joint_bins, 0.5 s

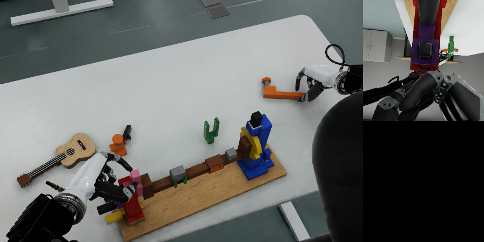R joints 66 -30 -24 35 -47 -4 5, 567 -319 17, 18 64 -74, 97 -23 3, 30, tips -46 121 179, -51 175 197, -52 124 145, -72 130 134, -91 136 124. L joints -49 69 -13 -124 47 20 17, 350 174 177, 9 -93 -36, 99 12 -8, 29, tips 52 112 185, 55 177 196, 55 125 144, 76 130 135, 96 133 126. Camera -14 172 858, 56 -15 -82, -26 -97 0

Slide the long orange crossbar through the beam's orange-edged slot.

124 134 129 120 129 128 129 79 128 128 128 128 128 128 128 128 128 128 128 128 128 128 128 128 128 128 128 128 128 128 93 128 128 128 128 128 128 128 128 128 128 128 128 128 128 128
